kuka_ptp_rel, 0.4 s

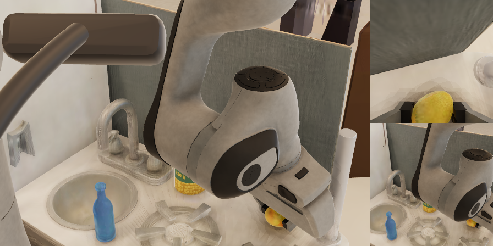R joints -19 52 -2 -138 -6 204 46, 430 -146 23, 24 -6 -97, -26 -97 0, 36. Camera -170 -389 590, 69 49 -53, 58 -81 0

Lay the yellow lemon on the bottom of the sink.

PTP_REL {A1 3.49, A2 -6.11, A3 -0.81, A4 -8.14, A5 0.29, A6 0.31, A7 -1.26}
GRIP(30.1)
